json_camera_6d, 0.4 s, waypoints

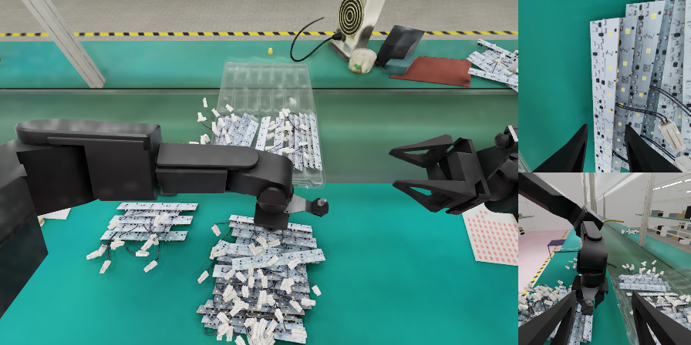R 218 -8 355, -98 -16 11, 19 -85 50, 56. L 29 111 528, 1 60 80, -15 79 -59, 37. Base. Camera 544, -1 -50 -87
{"right": {"position": [0.218, -0.008, 0.355], "rotation": [-0.011, -0.507, -0.862, 0.191, -0.847, 0.495], "gripper": 0.056}, "left": {"position": [0.029, 0.111, 0.528], "rotation": [0.989, 0.112, -0.099, -0.149, 0.793, -0.591], "gripper": 0.037}, "base": [0.000, 0.000, 0.000]}

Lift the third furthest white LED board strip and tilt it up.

{"right": {"position": [0.218, -0.008, 0.355], "rotation": [-0.012, -0.506, -0.862, 0.191, -0.847, 0.495], "gripper": 0.056}, "left": {"position": [0.027, 0.114, 0.537], "rotation": [0.989, 0.120, -0.091, -0.151, 0.796, -0.586], "gripper": 0.038}, "base": [0.000, 0.000, 0.000]}
